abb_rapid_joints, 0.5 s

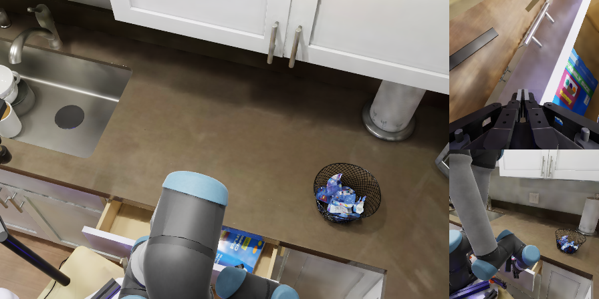R joints -249 -73 148 -134 -72 145, 265 -108 -60, 11 56 -82, 60 62 51, 1. Camera -84 -296 1371, 43 27 -86, 53 -85 0
MoveAbsJ [-249.3,-73.2,147.7,-134.2,-72.3,144.8], vmax, fine, tool0;
g_MoveTo 1.4;

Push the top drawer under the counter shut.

MoveAbsJ [-251.6,-67.8,148.1,-136.4,-59.5,142.9], vmax, fine, tool0;
g_MoveTo 0.0;
